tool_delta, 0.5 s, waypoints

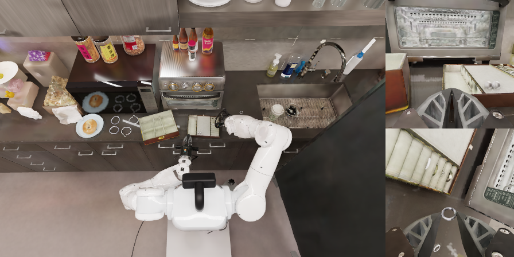R 194 1177 701, -11 75 65, -33 -65 69, 22. L -36 1224 589, 12 7 99, 99 0 -12, 0. Camera 1253, -1 88 47, 100 1 0

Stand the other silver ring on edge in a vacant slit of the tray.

R550483483523509394494 L500500501502500500500
